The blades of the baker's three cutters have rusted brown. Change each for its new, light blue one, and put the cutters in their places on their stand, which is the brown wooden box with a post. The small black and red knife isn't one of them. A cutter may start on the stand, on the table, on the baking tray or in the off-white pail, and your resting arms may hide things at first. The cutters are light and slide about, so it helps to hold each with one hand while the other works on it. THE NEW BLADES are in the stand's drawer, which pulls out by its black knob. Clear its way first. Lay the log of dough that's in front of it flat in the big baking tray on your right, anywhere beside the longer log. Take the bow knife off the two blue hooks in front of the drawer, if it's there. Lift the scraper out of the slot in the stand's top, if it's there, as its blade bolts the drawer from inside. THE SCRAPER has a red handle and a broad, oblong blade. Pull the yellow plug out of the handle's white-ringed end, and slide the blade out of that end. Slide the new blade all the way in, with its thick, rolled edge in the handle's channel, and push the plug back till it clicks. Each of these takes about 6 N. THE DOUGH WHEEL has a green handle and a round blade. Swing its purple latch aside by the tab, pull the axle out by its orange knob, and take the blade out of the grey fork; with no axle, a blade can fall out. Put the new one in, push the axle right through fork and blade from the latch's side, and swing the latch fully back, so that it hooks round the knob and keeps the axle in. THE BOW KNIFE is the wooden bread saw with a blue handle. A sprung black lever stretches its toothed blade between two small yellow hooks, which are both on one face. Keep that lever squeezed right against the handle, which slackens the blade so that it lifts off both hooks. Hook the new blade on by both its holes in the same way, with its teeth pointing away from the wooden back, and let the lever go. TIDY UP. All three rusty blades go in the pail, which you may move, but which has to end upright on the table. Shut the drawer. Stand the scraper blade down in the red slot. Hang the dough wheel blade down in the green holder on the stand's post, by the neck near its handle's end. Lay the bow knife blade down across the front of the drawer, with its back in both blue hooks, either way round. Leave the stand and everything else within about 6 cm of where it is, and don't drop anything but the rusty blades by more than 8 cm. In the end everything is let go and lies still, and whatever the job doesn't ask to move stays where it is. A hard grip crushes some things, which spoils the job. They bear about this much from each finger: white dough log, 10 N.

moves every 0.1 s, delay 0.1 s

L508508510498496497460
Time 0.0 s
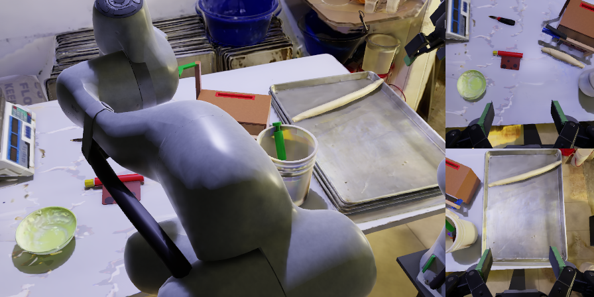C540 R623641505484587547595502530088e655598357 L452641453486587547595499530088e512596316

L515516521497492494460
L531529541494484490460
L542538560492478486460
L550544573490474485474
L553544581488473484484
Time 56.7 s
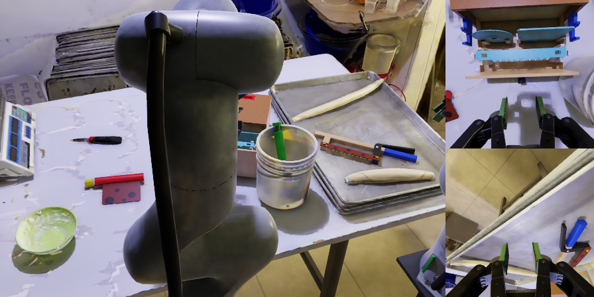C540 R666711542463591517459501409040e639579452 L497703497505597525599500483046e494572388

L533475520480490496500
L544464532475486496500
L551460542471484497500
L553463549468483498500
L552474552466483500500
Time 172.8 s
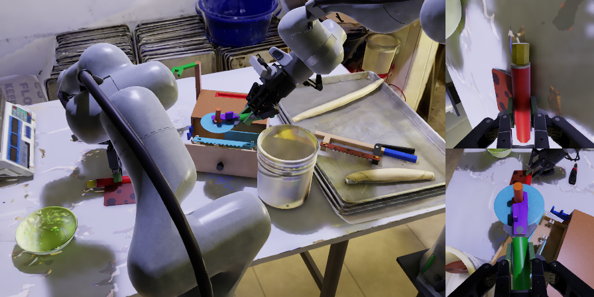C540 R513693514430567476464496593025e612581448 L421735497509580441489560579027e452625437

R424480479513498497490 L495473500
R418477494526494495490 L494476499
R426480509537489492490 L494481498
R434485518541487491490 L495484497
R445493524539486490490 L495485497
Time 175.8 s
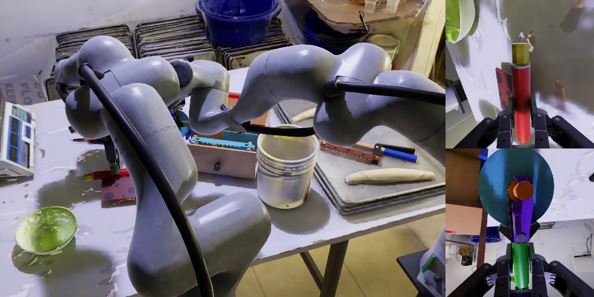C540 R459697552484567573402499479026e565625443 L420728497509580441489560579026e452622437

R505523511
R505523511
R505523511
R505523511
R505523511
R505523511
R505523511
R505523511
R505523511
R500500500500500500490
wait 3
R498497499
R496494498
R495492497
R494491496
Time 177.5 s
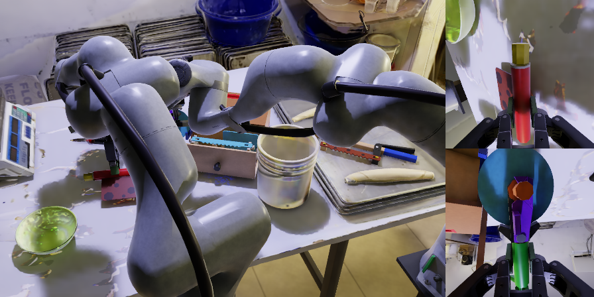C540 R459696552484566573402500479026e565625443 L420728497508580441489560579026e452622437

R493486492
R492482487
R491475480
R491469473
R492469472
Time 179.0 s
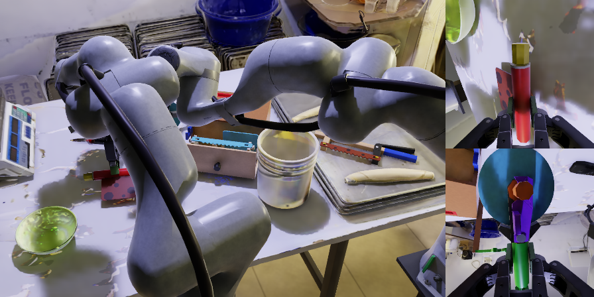C540 R454682543485566573402500479026e566619439 L420728497508580441489560580026e452622437

R502498498
hold
hold
hold
R498501501
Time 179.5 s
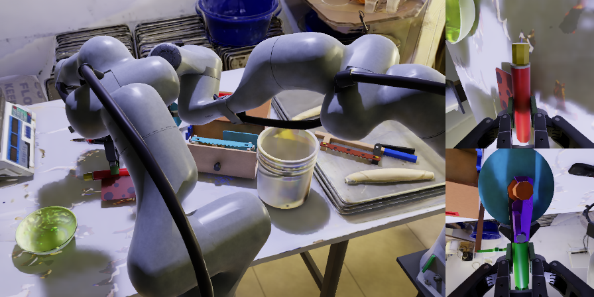C540 R455682543485567573402500479026e567617438 L420728497508580441489560580026e452622437

R498501501
R498501501
R498501501
R498501501
R498501501
R500501488496503504490
R501501474491506509490
R505506453480514518490
R509509435470521525490
R513514424462527528490
R516517421458530528490
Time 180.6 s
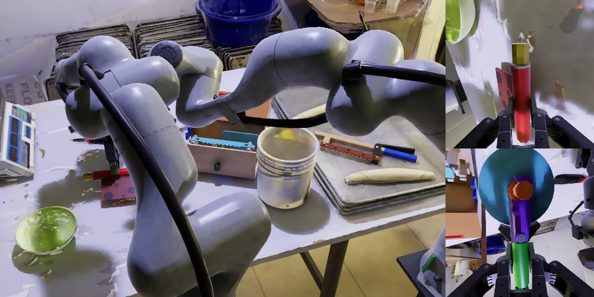C540 R454685529481578560403478498026e570611437 L420728497508580441489560579026e452622437

R518525421457533526490
R519531424456535523490
R519540426459534519490
R517546427463532516490
R515553429474523512490
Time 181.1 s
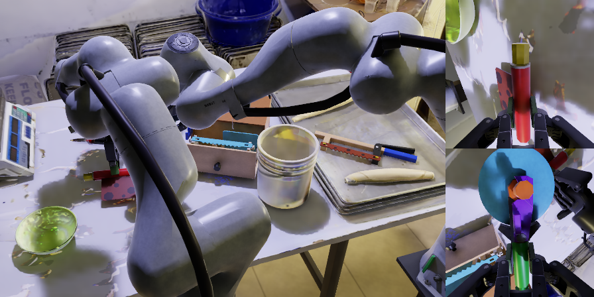C540 R459699499475594523420466549026e576602434 L420728497508580441489560580026e452622437

R514558430483516508490
R514560435490510505490
R513560440494508504490
R509550456496507503490
R504543470498506503490
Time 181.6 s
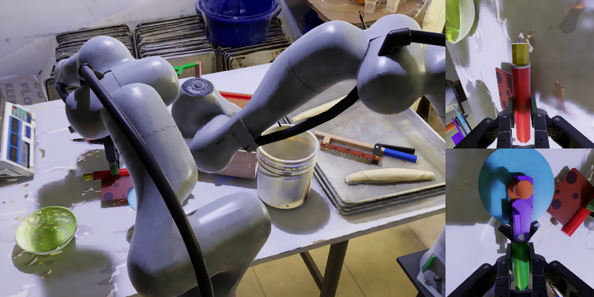C540 R463719476472595513426470560026e576601431 L420728497508580441489560580026e452622437

R500532488498506503490
R497525500499506503490
R495519507499506503490
R494516508499506503490
R494514508499506504490
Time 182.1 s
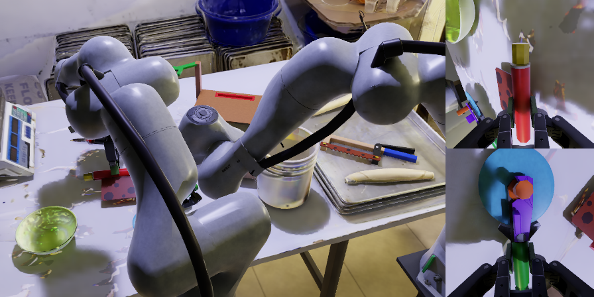C540 R466731468473595513426471560026e573604429 L420728497508580441489560579026e452622437

R493512508499505504490
R493512508499505503490
R493512508498505503490
R493512508498505503490
R492512508498505503490
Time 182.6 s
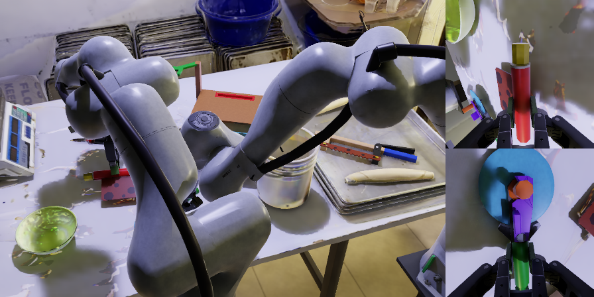C540 R466734468473595513426471560026e572605429 L420728497508580441489560579026e452622437

R491510508498505504490
R490507507498505504490
R490505507498505504490
R490504508498505503490
R491503508498505503490
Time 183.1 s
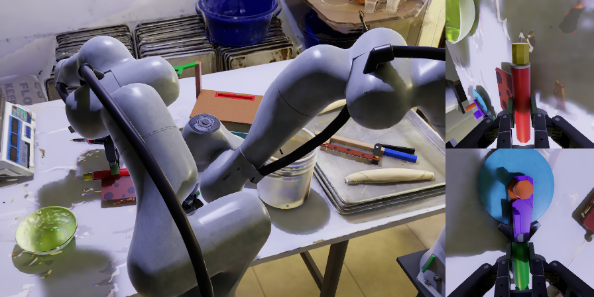C540 R466736468473595513426471560026e571607430 L420728497508580441489560579026e452622437

R491503508498505503490
R491504507499505503514
R493504505499504502507
R495503502499502501507
R497502500
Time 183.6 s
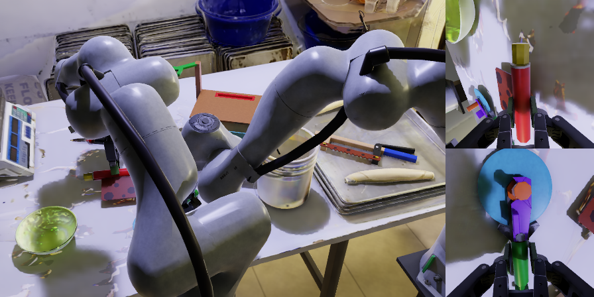C540 R464736471470595513430469564034e570608430 L420728497508580441489560579026e452622437

R500502499
R502502499
R503501499
R503501499
R503501499
R503501499
R503501499
R503501499
R503501499
R503501499
R503501499
R503501499
R503501499
R503501499
R503501499
R503501499
R503501499
R503501499
R503501499
R503501499
R503501499
R507488497
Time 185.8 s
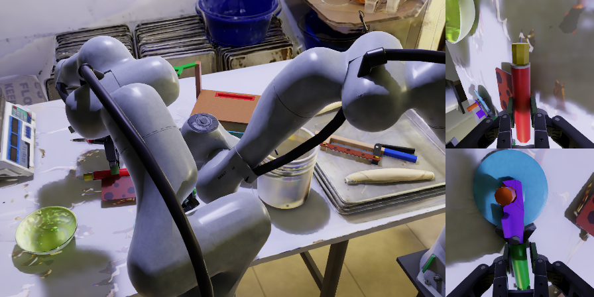C540 R463736471470595513430469564033e570608431 L420728497508580441489560579026e452622437

R510475496
R515456493
R517438492
R519427494499502503509
R521424496498504504509
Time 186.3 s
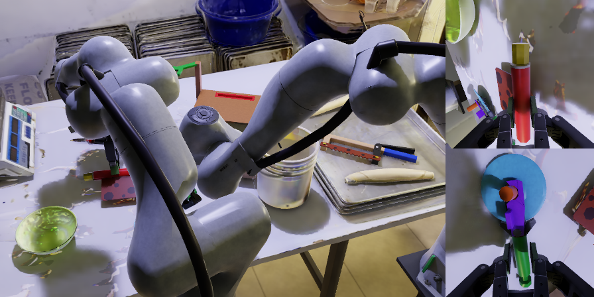C540 R466727469472595511430472565033e575602431 L420728497508580441489560579026e452622437

R521431506489513507509
R520439516479522510500
R518444531470530512500
R517445543465534512500
R516444550461536510500 L509492501505502497490
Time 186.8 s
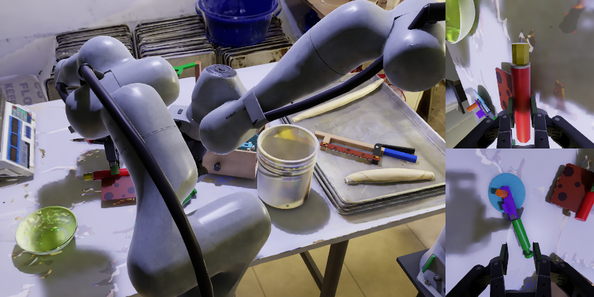C540 R473708474464593491453490587042e588591436 L420728497508580441489560579026e452620436

R512442552458537508500 L518483502509504493490
R507441552456536505500 L534466504518507488490
R503443553454536502500 L548450502525509484490
R500450553452535497500 L559437497530510482490
R497458554450534494500 L564429489531511482490
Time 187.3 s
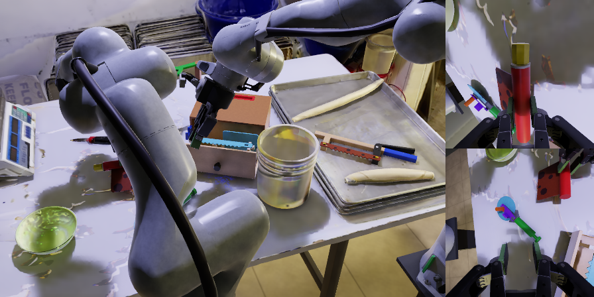C540 R480690488451578461490540591042e597589448 L429721504514588455503545589026e453612430

R492472554448532490500 L565430484531512484490
R488485554447529487500 L564435482532512486490
R485499548451524485500 L557447483529510489490
R482508542455520485500 L549456484527508491490
R481513533465514487500 L535469485521505494490
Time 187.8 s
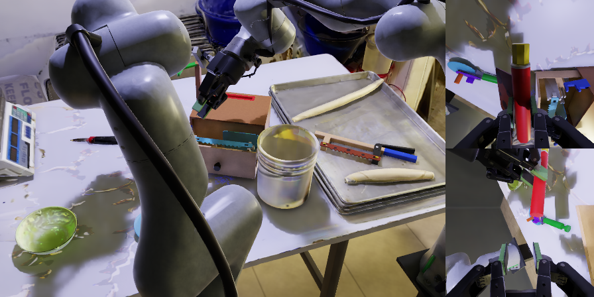C540 R483677502441549436524587544042e598599464 L452695506530594488526504596026e462586409

R481513525473510489500 L524478488517503496490
R484509519484507493500 L512489490511500498490
R487504515492505495500 L504495493507498499490
R490501513497504496500 L500499495505496500490
R492499511499504496500 L499500497504496499490
